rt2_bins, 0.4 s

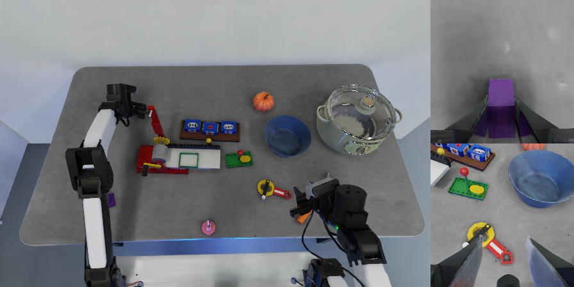R 237 -258 180, 72 25 -64, 34 -94 1, 40. L 632 291 29, 58 -17 -80, -27 -96 0, 23. Camera -2 3 914, 47 -1 -88, -3 -100 0

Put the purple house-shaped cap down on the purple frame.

0 128 128 128 128 128 128 137 107 135 167 129 125 115 255
